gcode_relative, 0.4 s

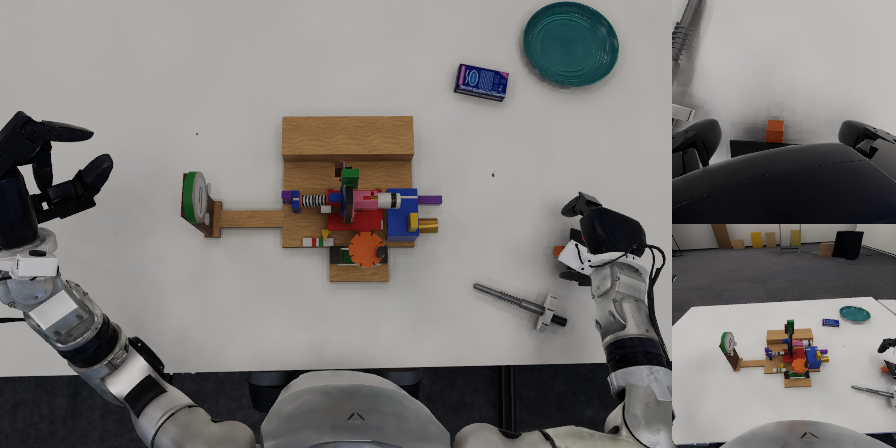R 302 -341 59, 4 30 -95, 100 -9 1, 87, tips -24 30 118, -27 133 119, -53 46 56. L 318 262 390, 59 -79 -16, 47 18 87, 24, tips 7 67 123, 13 107 121, 51 52 62. Camera 147 23 832, 22 1 -98, 3 -100 0

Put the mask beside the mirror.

T1 G91 G1 X-7.7 Y-11.2 Z-20.6 A-1.9 B1.3 C-1.6 S94.0
T2 G91 G1 X0.0 Y0.0 Z0.0 A0.0 B0.0 C0.0 S29.0
